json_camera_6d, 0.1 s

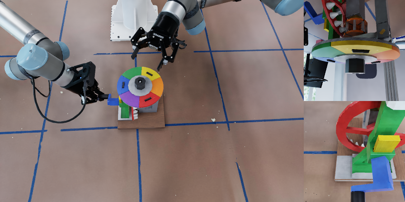R -212 -19 805, 46 36 81, 4 90 -43, 23. L -22 -115 607, -46 87 -16, 89 43 -16, 87. Camera 804, 4 -43 -90
{"right": {"position": [-0.212, -0.019, 0.805], "rotation": [0.886, -0.230, -0.404, 0.039, 0.903, -0.428], "gripper": 0.023}, "left": {"position": [-0.022, -0.115, 0.607], "rotation": [0.072, 0.219, 0.973, 0.886, 0.433, -0.163], "gripper": 0.087}}

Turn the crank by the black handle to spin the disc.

{"right": {"position": [-0.212, -0.038, 0.782], "rotation": [0.885, -0.230, -0.405, 0.039, 0.903, -0.429], "gripper": 0.000}, "left": {"position": [-0.022, -0.114, 0.607], "rotation": [0.072, 0.219, 0.973, 0.886, 0.433, -0.163], "gripper": 0.087}}
